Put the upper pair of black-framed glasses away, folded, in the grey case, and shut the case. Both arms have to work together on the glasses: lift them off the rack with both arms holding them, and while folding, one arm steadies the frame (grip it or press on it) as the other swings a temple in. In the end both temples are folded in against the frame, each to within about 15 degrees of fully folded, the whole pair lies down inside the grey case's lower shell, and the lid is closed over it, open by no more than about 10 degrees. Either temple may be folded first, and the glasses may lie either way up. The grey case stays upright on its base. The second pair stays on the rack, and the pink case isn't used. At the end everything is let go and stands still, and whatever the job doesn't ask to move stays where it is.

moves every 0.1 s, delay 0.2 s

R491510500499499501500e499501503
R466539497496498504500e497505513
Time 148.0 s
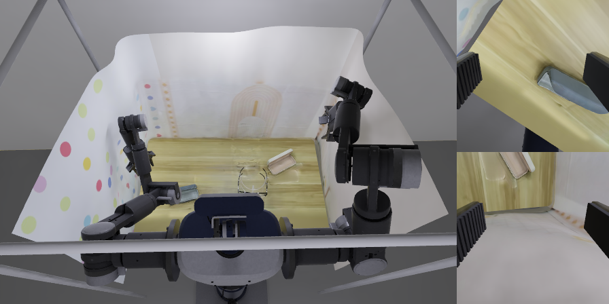C559 R593733415497594534502466594075e561627318 L393801403501599490574506567075e415775361

R435573488493497508500e494509524 L498500500
R413598470489497511500e492513533
R404606446485497511500e491517538
R406600426484498511500e491519538
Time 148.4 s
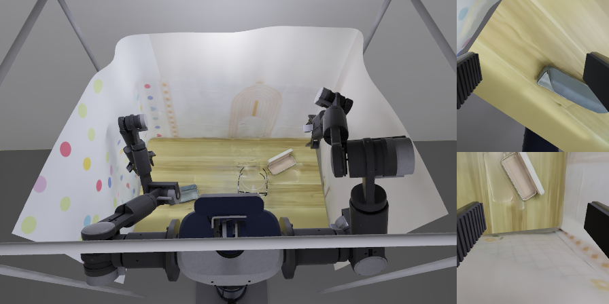C559 R575752413489595529501471596075e560629324 L393801403501599490574506567075e415775361

R419583417484500509500e493519534
R440560423486501506500e495516528
R464534447490500504500e497511518
R487513476495500502500e498505508
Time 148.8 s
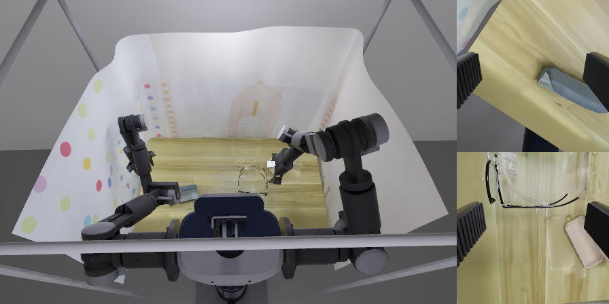C559 R537792382475596508501492600075e557636338 L393801403501599490574506567075e415775361

R498504493
R501501498
hold
hold
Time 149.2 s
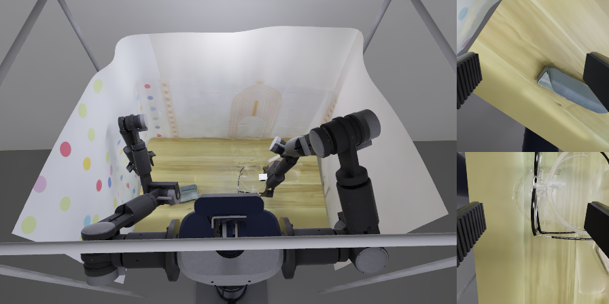C559 R533795376473596504501496600075e556638341 L393801403501599490574506567075e415775361

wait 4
L502500503501501500500e500500500
L510497512502504500500e501497502
L521493523504508500500e502494506
L534488533507511499500e504491508
L547484539508514498500e506488510
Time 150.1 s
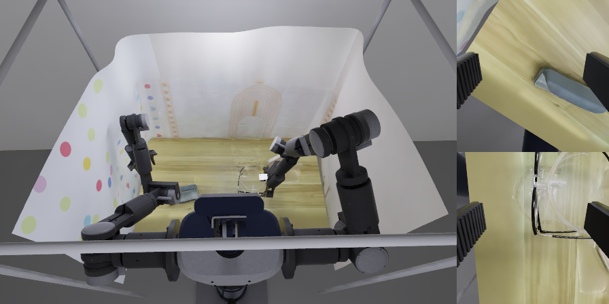C559 R533795376473596504501497600075e556638341 L396801406501600491576505564075e415774362

L560481540509517498500e507485512
L572480536508519498500e508483513
L583480528507520497500e509481513
L590480517506521496500e510479514
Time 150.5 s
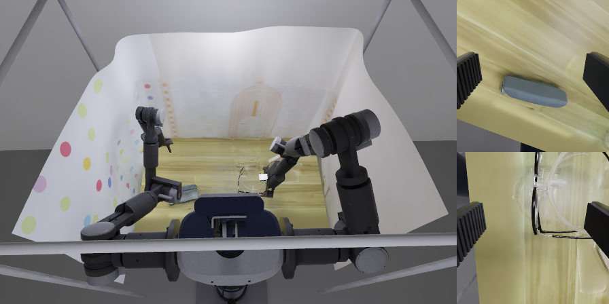C559 R533795376473596504501497600075e556638341 L422793424504600504590495544075e418768367

L594483503503521497500e512478513
L593487489501519498500e513476513
L589492476499518498500e513476512
L581499465496516499500e513476510
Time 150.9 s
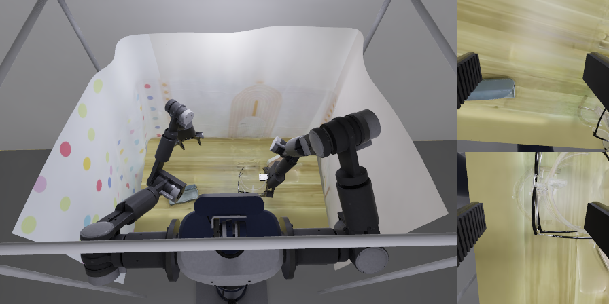C559 R533795376473596504501497600075e556638341 L456787428511599507597488519075e421760372

L569504456494514501500e513476509
L556507452493512503500e513477508
L544510451493509504500e512479506
L533512454493506504500e511482505
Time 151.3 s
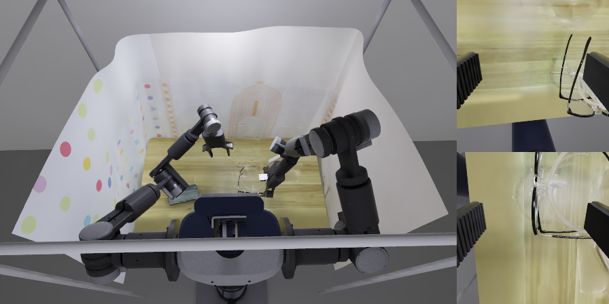C559 R533795376473596504501497600075e556638341 L489788412513599497599487499075e426751376

L524512459493505504500e509485503
L516510467494503504500e508487502
L509507476496502504500e506490502
L504504486498501503500e504494501
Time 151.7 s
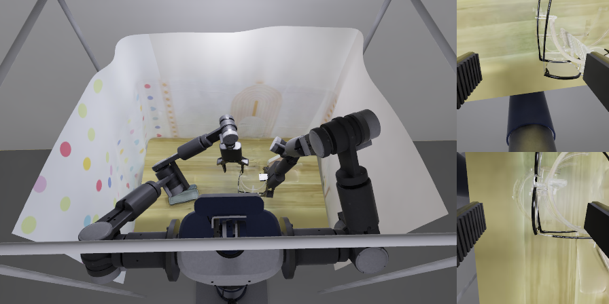C559 R533795376473596504501497600075e556638341 L503792394508599485599491492075e430745378

L502502495e501498500
hold
hold
hold
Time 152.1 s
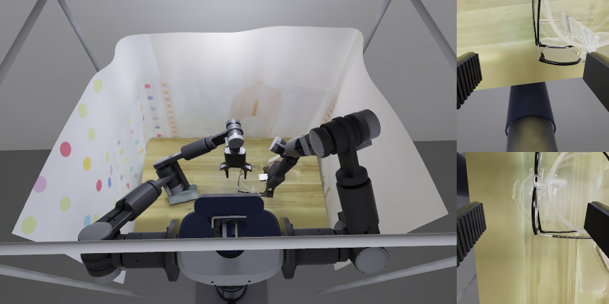C559 R533795376473596504501497600075e556638341 L505794389505598482599494491075e432742378

hold
R500506501500500500494 L502505500499500500494
R501512501501500499494 L504511500499500500494
R501515499501500499488 L504514500499500500488
R501515498500500500488e516507521 L504514500498500500488
R501514498500500500488e518507522 L503513499498500501488
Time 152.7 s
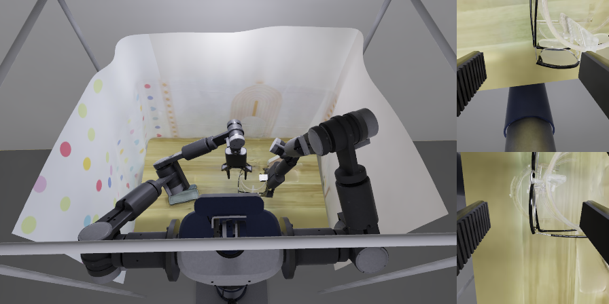C559 R534799377475597505502495600067e557640345 L506797389505598481599493491067e432742378

R498509498500500501488 L502509500499500501488
R497508498499500500488 L501508500500500500488
R497509499499500500488 L500509498500500500488
R498510500500500500488e507507513 L500509497500500500488
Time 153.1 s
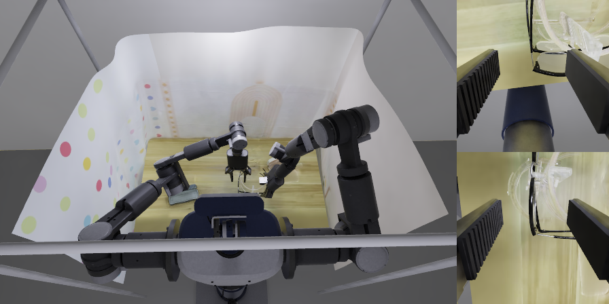C559 R534803376474597505502495600046e561643351 L508801389504598479599494491046e432742378

R498509500500500500488e509507513 L500509498500500500488
R496508499500500501488 L500509498500500500488
R497507499500500500488 L500508498500500500488e503509495
R498507499499500500489 L500507498499500500488e503509495
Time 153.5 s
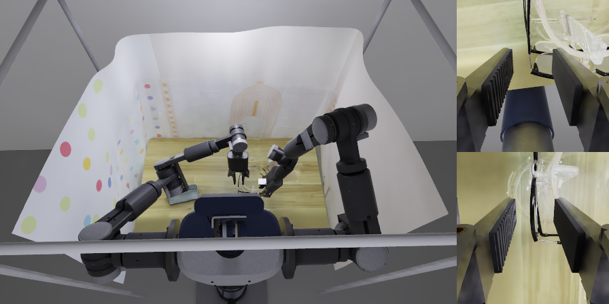C559 R534807377475597506502494600028e562645355 L508805388505598479599493491028e432744377

R498506500500500500494 L501506497499500500492
R498505500 L500505498
R499504499 L500505499
R499504500500500500495 L500505499
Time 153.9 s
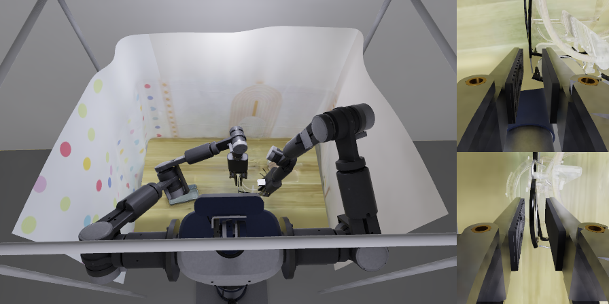C559 R533809376475597506502495600017e562647357 L508807387504598479599494491015e432747376

R498504499499500500495 L500504499
R499504500 L500504499
R499504501e505503506 L500503499
R499503500e506503506 L500503499
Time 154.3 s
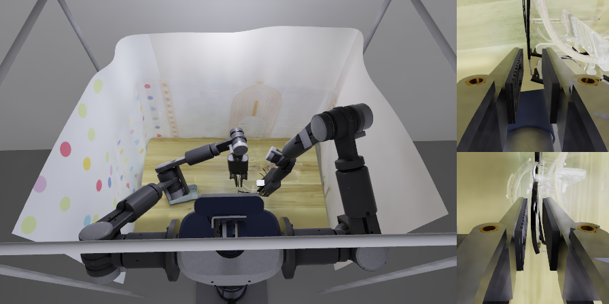C559 R532811376474597505502495600012e563649359 L508809387504598479599494491015e432747376

R498502498 L500503500
R499502499 L500502499
R499502500 L499502499500500500495
R499502500 L500503500500500500495
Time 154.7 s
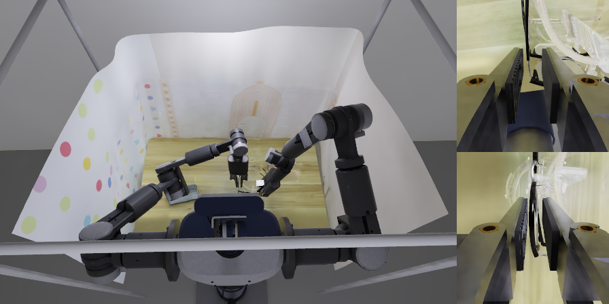C559 R532812377475597505502495600012e563650360 L508810386504598479599494491015e432748376

R499502500 L500503500
R499503500 L500503499
R499503500 L500503499e502506497
R499502500 L500502499
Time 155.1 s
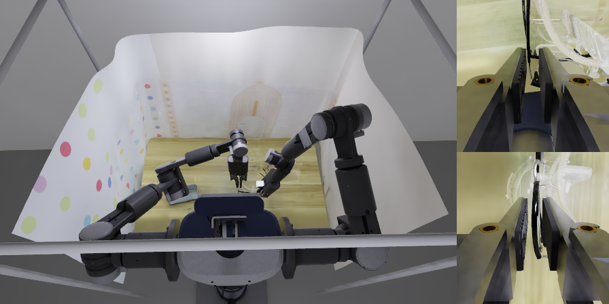C559 R532813376475597505502496600012e563650361 L508811386504598479599494491010e432749375

R499502500 L501502498
R499502500 L500503499
L500502499
R500501500500500500495 L500501500500500500495
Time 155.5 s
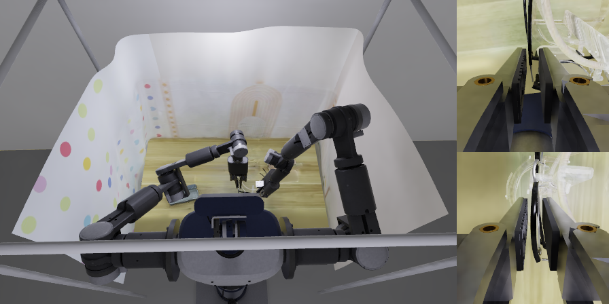C559 R532814376475597505502496600012e563651362 L508812386504598479599494491010e432750375

R500501500501500500495 L500500500500500500495
R500500500500500500494 L500500500500500500495
R500500500500500501495
R500500500500500500495
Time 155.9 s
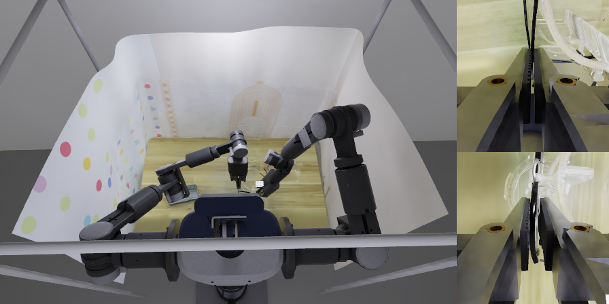C559 R532814377475597505502495600007e564652362 L508812386504598479599494491002e432750375

R499500499500500500495e497500499
R500500500500500500504 L500500500500500500504
hold
hold
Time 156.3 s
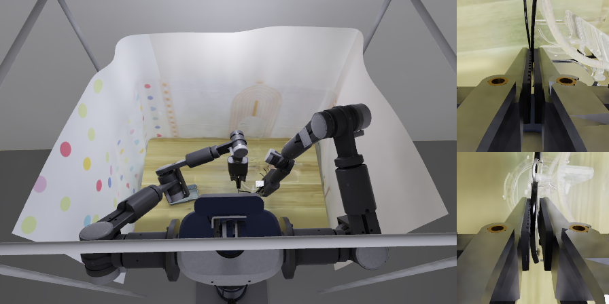C559 R532814377475597506502494600007e564652362 L508812386504598479599494491002e432750375

hold
R500493500 L500493500
R499486499 L500486500
R500477501 L500477501
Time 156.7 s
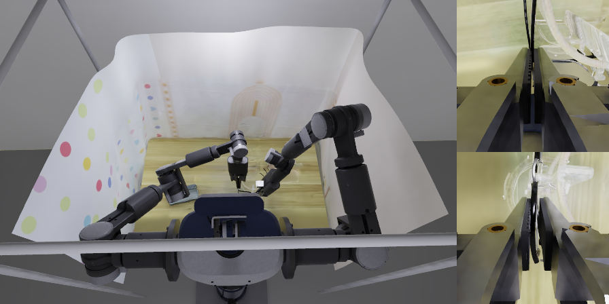C559 R532813377474596505503495600007e563650360 L507812386504598479599494491002e432749375

R500471501 L500471501
R496474504503491501500 L494473497500492501500
R492480506504483502500 L487478492500484502500
R490487504502486502500 L487486491500487501500
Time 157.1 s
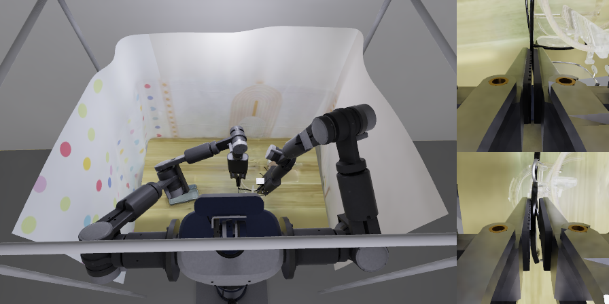C559 R531804377474596505500495600006e562644353 L507803385504598479600495494001e432745377

R491492503502490502500 L490492492500491501500
R491494502502491502500 L491494493500491501500
R492494501501492502500 L491494494500492501500
R495497500500496501500 L494497496499495500500
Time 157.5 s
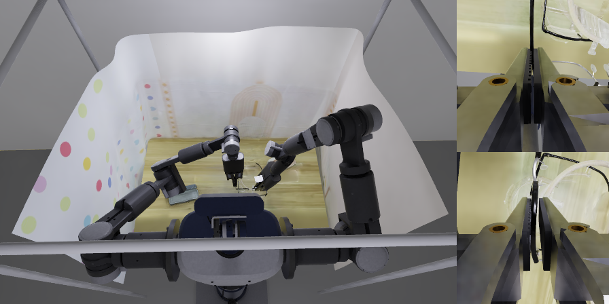C559 R528799378471596503481491598006e563641351 L502797381505598479599497512001e428747378

R495498501501496501500 L495498497499495500500
R493498501501494501500 L493498496500494501500
R492498500501494501500 L493497495500494501500
R493499500501494501500 L494498495500495501500
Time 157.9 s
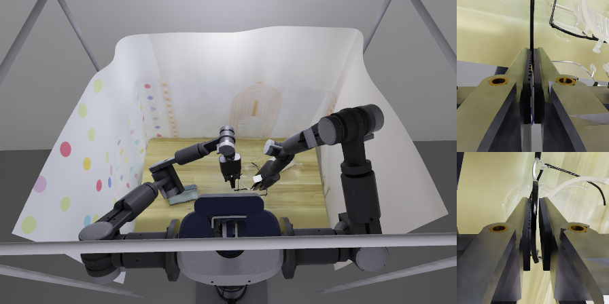C559 R525798378469595501471489595006e565641351 L500795379507598479597498523001e425749378

R494499501501494502500 L494498496500495501500
R494499501500495502500 L495498496500495501500
R495499500500497501500e493501497 L496499497500496500500
R496499500501497501500e491500496 L496500498500497500500
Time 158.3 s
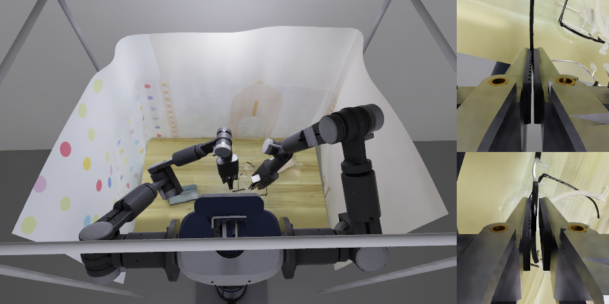C559 R523798378468595500464488593006e565641352 L497795377507598480596500529001e424750377

R497500501501497500500 L496500498500497500500
R496500500500497500500 L496500498500497500500
R496500500500497501500 L496500498499497501500
R496500501500497501500 L497500498499497501500
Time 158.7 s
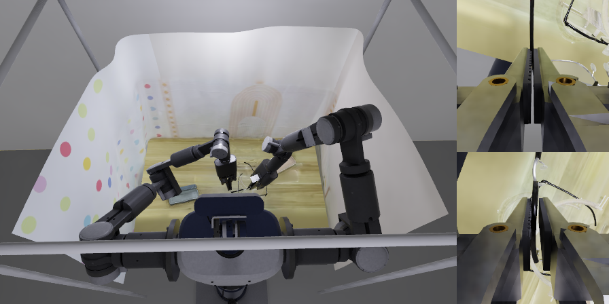C559 R522797378467594499460487591006e564642352 L496794376507598480594500534001e423752377

R496500500 L498500498500497500500
R497500500501498501500 L498500498
R497500500 L497500498500498500500
R497500500500498501500 L497500499
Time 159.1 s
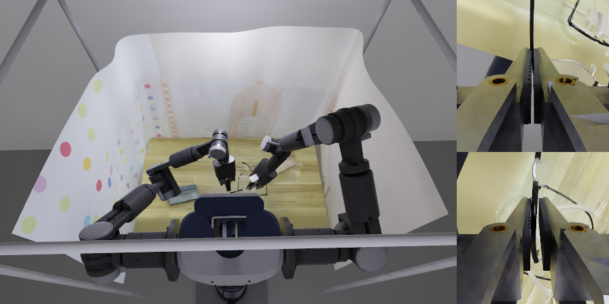C559 R520797378466594498457486589006e563642352 L495794375508598480593501537001e422752377

R497500500 L498500499500498501500
R497500500500499500500 L498500499
R498500500500498500500 L498500498500498500500
R498500500 L498500498
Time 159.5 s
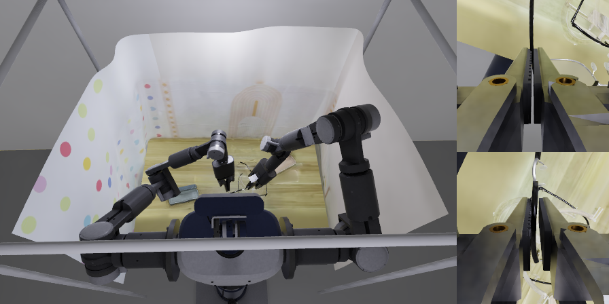C559 R519798379465594498455485588006e564643353 L494794375508598480592501539001e421753377

R497500500500498501500 L498500499500498500500
R497500500 L498500499
R497500500500499501500 L497501499500498501500
R498500500501498500500 L498500499
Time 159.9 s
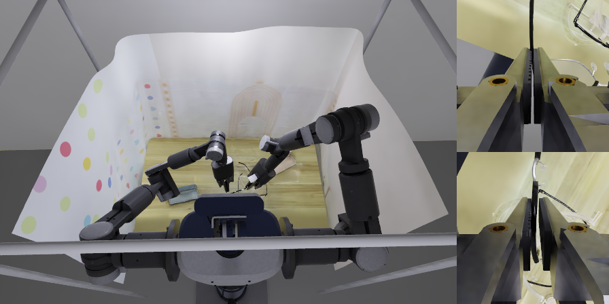C559 R518798379465594497452485586006e564643353 L493794374508598480591501542001e420754376

R498500500e495501498 L499500499500498500500
L499500499500499500514
L499500500500500500513
L500500500500500500511
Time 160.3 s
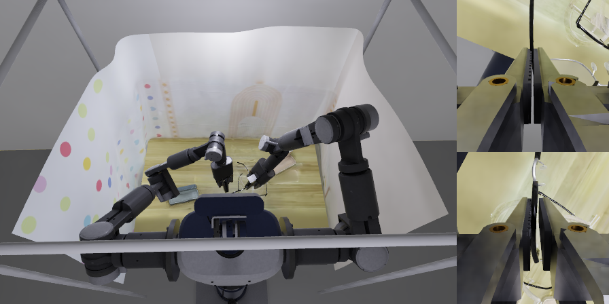C559 R518798379465594497451485586006e563643353 L492794374508598480590502544002e420754376

hold
hold
hold
hold
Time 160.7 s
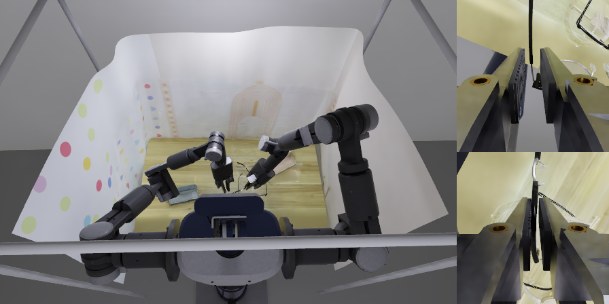C559 R517798378465594497451485586006e563643353 L492794374508598480590502544012e420754376

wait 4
L499494502
L499489503
L499486504
L499485503
L500488503
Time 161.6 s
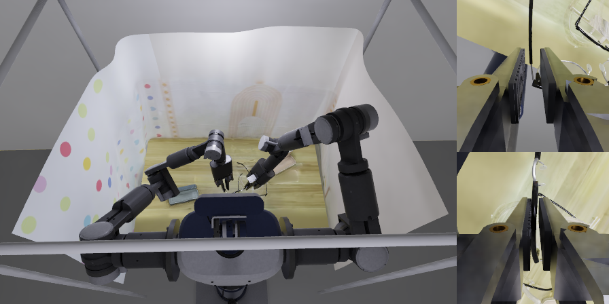C559 R517798378465594497451485586006e563643353 L492792375508598481590502544012e420753377

L496494500496499495495e484498504
L490498498492499491495e469508502
L485501501492498490493
L486501499491497490495
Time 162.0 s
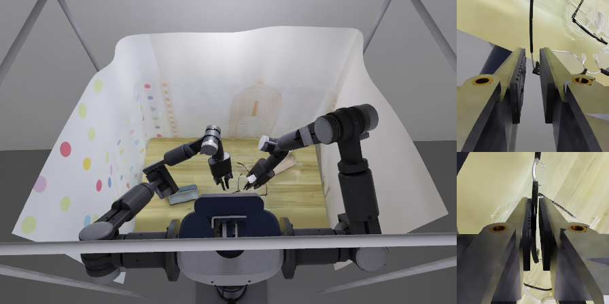C559 R517798378465594497451485586006e563643353 L491788374513596477589499545008e417752378

L491507499493498492500
L496513501495499495500e477510496
L497515500495499496500e479508497
L496511502497499497500
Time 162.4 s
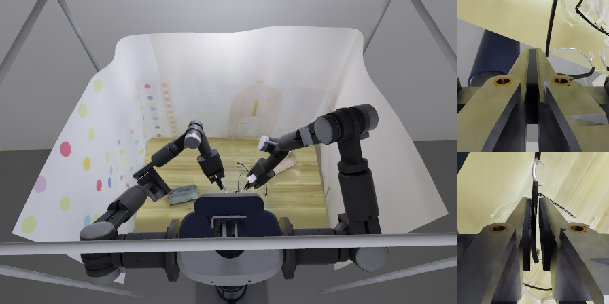C559 R517798378465594497451485586006e563643353 L487789374527590466588491547000e405759376

L498511501497499497504
L498513500496499496500
L498515500495499495500
L498511500496499497500
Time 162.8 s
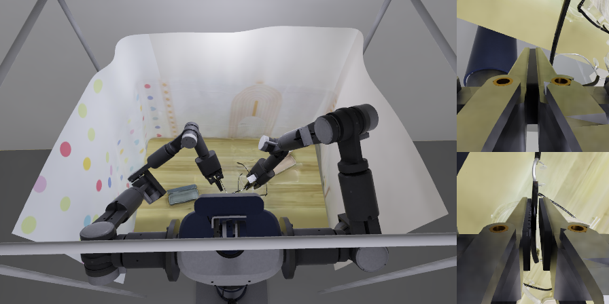C559 R517798378465594497451485586006e563643353 L487794375531588463587489548000e400762374

L504506503498502496500e493500500
L510502506500505493500e496496502
L506501506500504495500
L507501506499504495500
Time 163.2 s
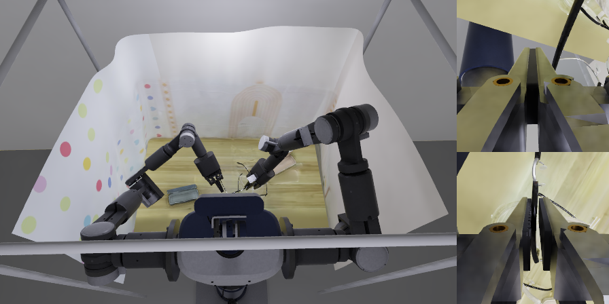C559 R517798378465594497451485586006e563643353 L488797375537583459587484547000e398765372

L511500507499505494500
L509500505500503495500
L510500505502505496500
L512501505503507496500e505490506
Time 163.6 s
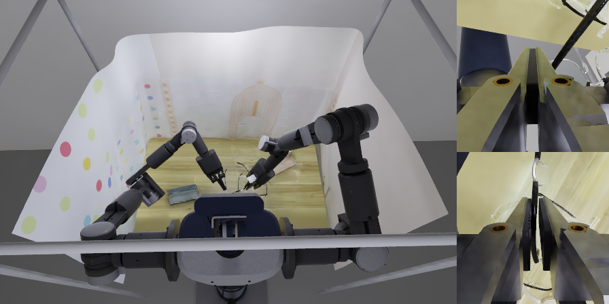C559 R517798378465594497451485586006e563643353 L491798378541580456589478541000e398764373

L514500505504508496500e506489507
L510501505504507497500
L512501503503506496500
L514501502503507496500
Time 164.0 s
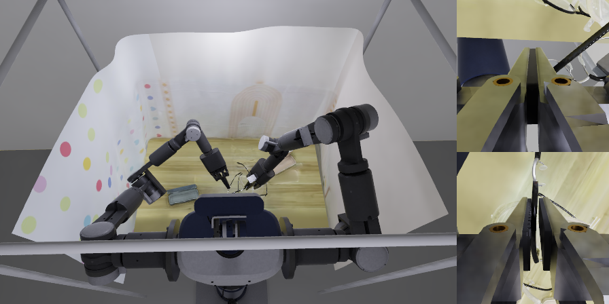C559 R517798378465594497451485586006e563643353 L496798380541579455590470530000e401762374

L514501501503507496500
L515501501504507496500
L509501501502504498500e504493504
L508496502501503499500e503490506
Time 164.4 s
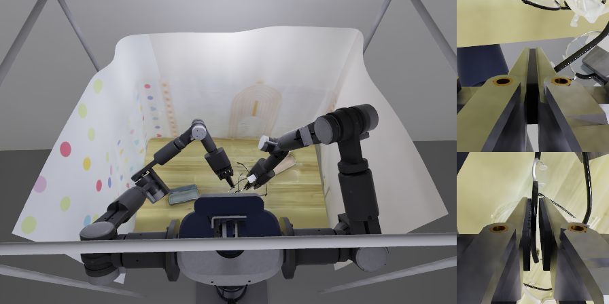C559 R517798378465594497451485586006e563643353 L501798381542579455591463519000e405760375

L508493505502504498500
L511492506502504498500
L511492505502503498500
L511491505502503498500
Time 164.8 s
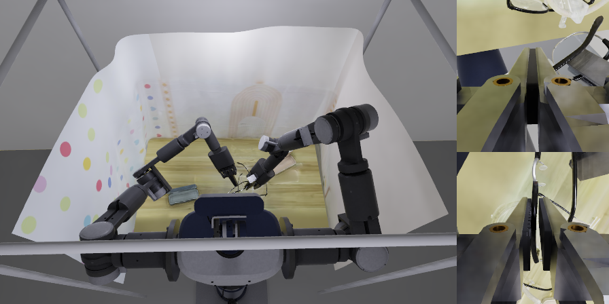C559 R517798378465594497451485586006e563643353 L505797382541579455591460513000e408756377

L511492505502504498500
L512492505502504498500
L512492505502504498500e507484506
L512493505502504497500e506483506
